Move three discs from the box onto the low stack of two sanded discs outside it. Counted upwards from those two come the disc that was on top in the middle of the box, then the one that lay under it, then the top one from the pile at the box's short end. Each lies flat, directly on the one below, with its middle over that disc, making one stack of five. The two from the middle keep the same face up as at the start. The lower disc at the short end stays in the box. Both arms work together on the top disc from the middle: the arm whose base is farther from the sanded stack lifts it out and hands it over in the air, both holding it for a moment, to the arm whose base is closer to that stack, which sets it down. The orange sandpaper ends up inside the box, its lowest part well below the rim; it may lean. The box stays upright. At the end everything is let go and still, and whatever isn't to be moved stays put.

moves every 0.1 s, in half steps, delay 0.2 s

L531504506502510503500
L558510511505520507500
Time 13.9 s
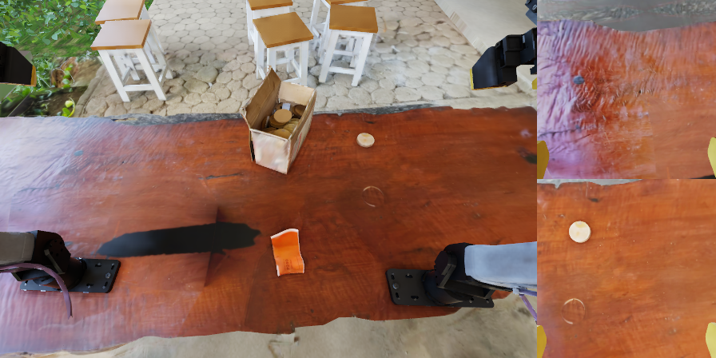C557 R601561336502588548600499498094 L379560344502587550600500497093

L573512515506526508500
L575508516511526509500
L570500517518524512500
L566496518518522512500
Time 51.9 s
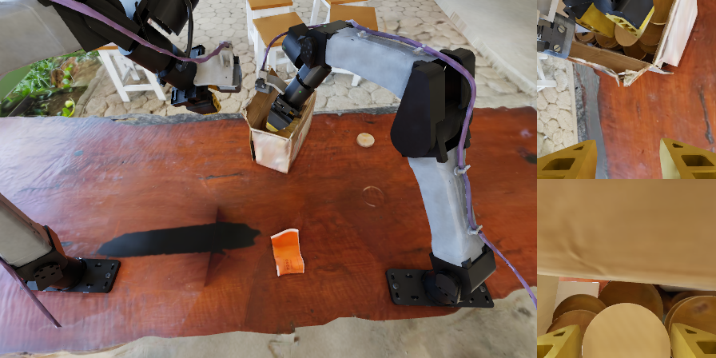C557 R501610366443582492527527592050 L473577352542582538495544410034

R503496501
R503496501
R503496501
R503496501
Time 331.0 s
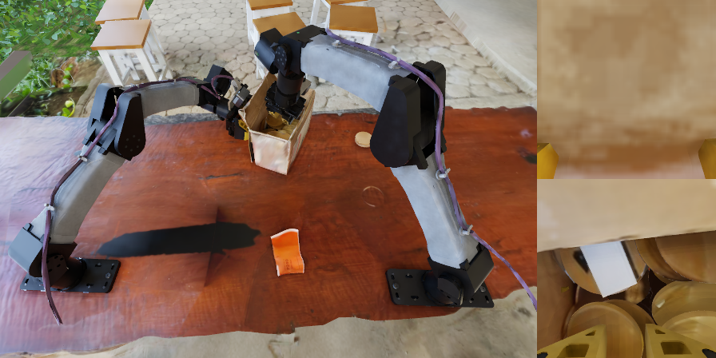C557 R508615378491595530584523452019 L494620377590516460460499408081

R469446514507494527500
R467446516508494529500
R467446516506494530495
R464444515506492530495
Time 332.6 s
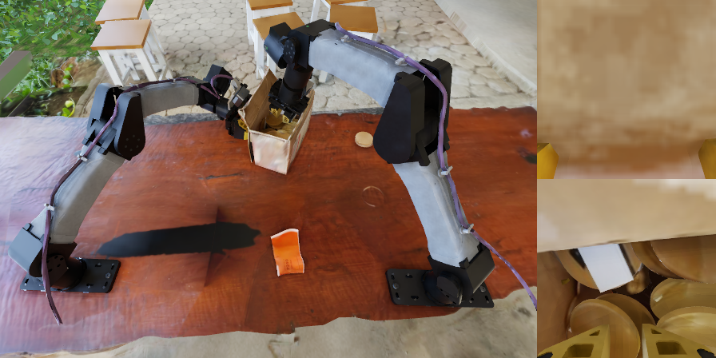C557 R508614377481596522582528450015 L494620377591516461460499408081

R460446520514492527500
R460446520514492527500
R459444518514492527500
R458442520514492527500
R458438520515492526500
R459436521517492527500
R462438522517492525500
R462438519516492523500
R460436520519492524500
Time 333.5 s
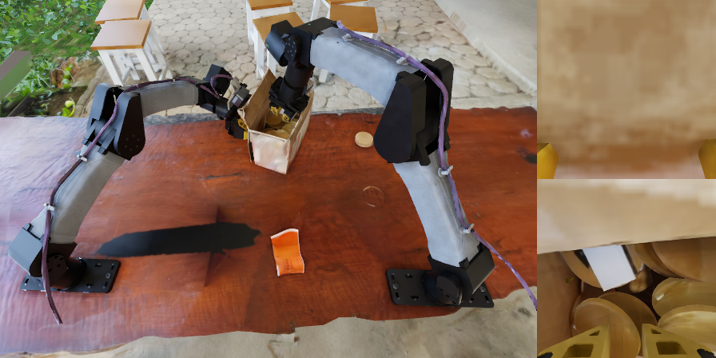C557 R508613378479595522582529450015 L494620378591516461460499408081

R460434520519492524500
R460436520519492524500
R460432520519492524500
R460430520519494524500
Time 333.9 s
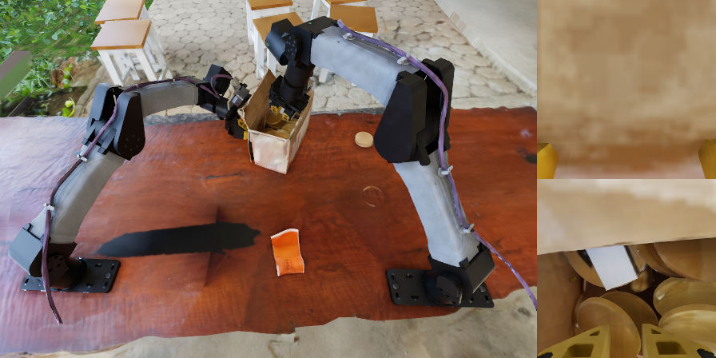C557 R508613378479595522582530451015 L494620378591516461461499408081

R460428520519494524500
R460428520519494524500
R460432520519494524500
R462434519519494524500
R462436519519494521500
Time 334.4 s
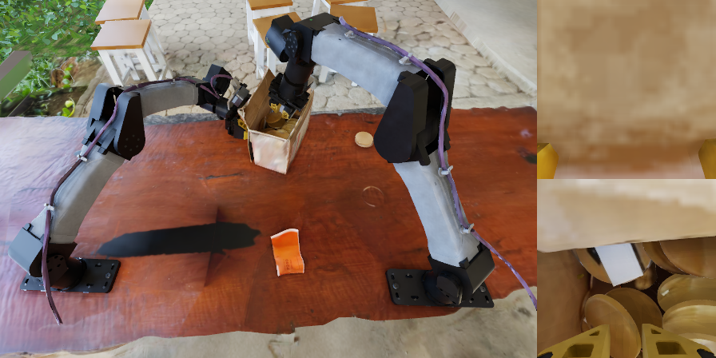C557 R507611379478595523581531451015 L494620378591516461461499408081

R462438519519494521500
R462438519518494522500
R464440518518494522500
R464440518518494522500
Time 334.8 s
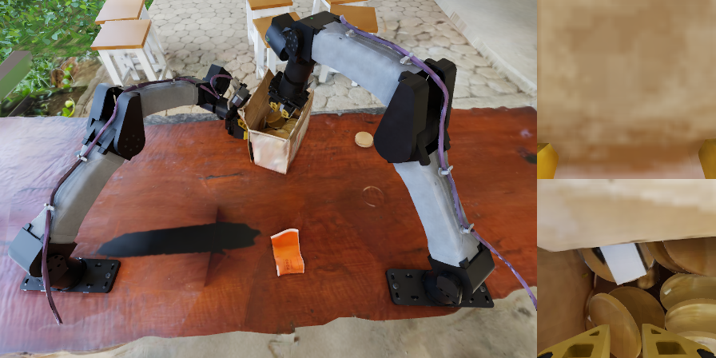C557 R507610379477594524581532451015 L494620378591516461461499408081

R463442516516494520500
R465444517516494520500
R466448514515494519500
R471460510513494515500
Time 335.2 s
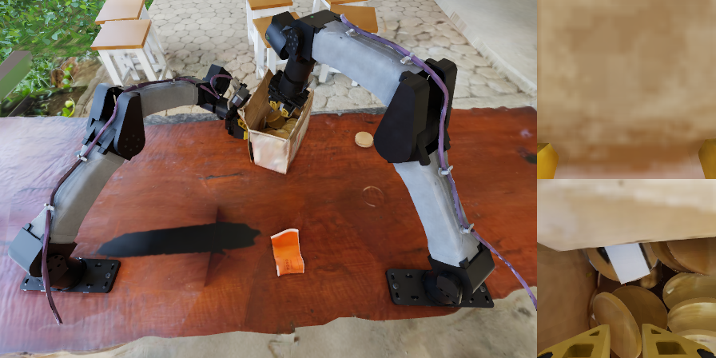C557 R507608379476594525581533452015 L494620378591516461461499408081

R472460509513494515500
R472462509513494515500
R471460510513494515500
R468460510513496515500
R467460508511496516495
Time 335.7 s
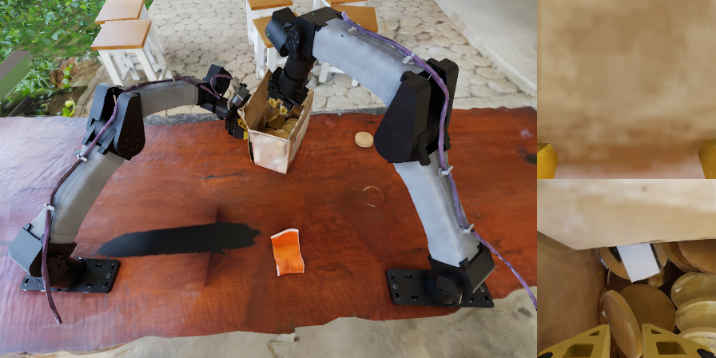C557 R506607380475593526581535453015 L494620378591516461461499408081

R467460508511496516495
R464460508511496516500
R466466504510496515500
R470474499508496512500
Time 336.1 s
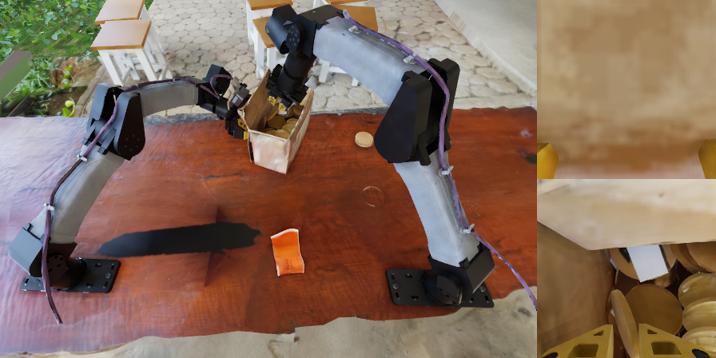C557 R505606381473592528580538454011 L494620378591516461461499408081

R479480495506498508500
R486482490502498506500
R489484488
R489482488
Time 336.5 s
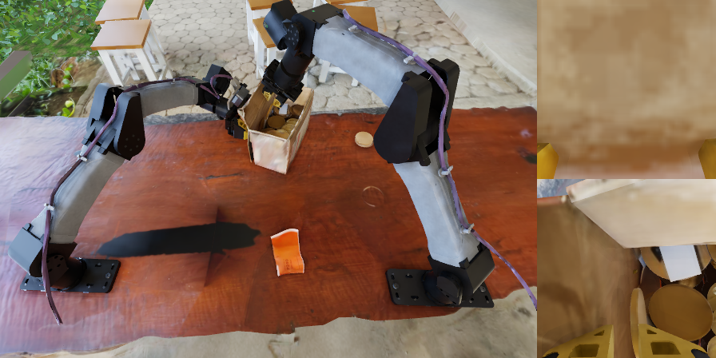C557 R501603383467589531579544457011 L494620378591516461461499408081

R488482489502498506500
R486480487500498507500
R485478489500498507500
R483478490501498509500
R482476488501498509500
R482476488501498509500
R482478488501498509500
R482476488501496509500
R482478488501496509500
R482478488501496509500
R483478490501496509500
R484480491502498506500
R489482495
R492486498
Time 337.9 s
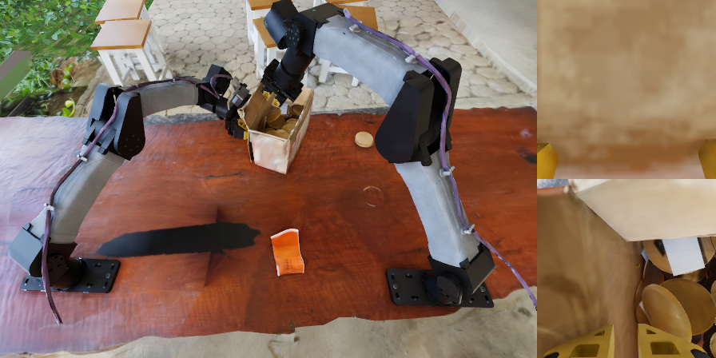C557 R500603382465589530578546456010 L494620378591516461460499408081

R493488497
R494488499
R502496496504500495500
R515506497502502489500
